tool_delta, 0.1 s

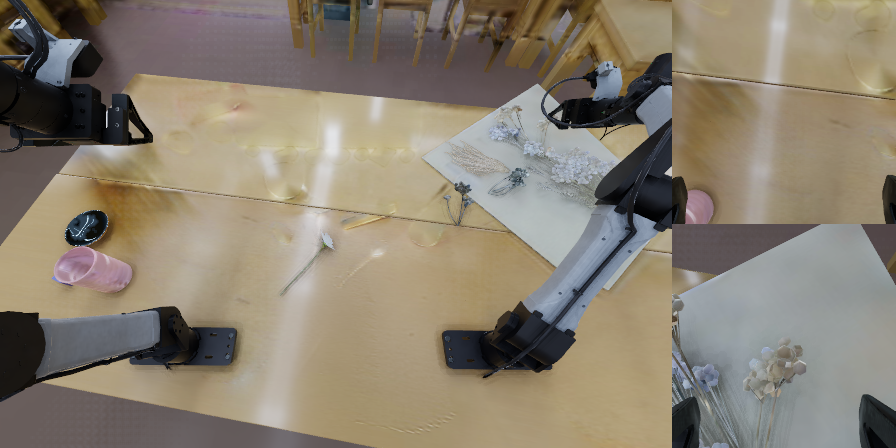R 605 508 585, -4 69 72, 100 -1 7, 79. L -344 306 312, 3 89 45, 100 -2 -2, 98. Camera 617, -1 89 46, 100 1 0

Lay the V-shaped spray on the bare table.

R496503501504501500501 L500500500
